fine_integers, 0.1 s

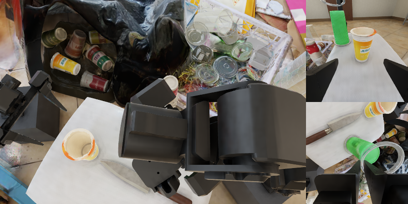R -19 -76 440, 18 29 -94, 57 75 34, 5. L -44 183 344, -20 -93 -31, -98 21 -1, 86. Camera -119 -71 860, 35 8 -93, 26 -97 2
-1927,-7616,43988,9495,28614,5230,464,-4357,18319,34444,12486,-15559,9162,8600

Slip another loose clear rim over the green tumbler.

-2356,-7542,43916,9283,28699,5160,0,-4358,18344,34449,12488,-15569,9163,8600
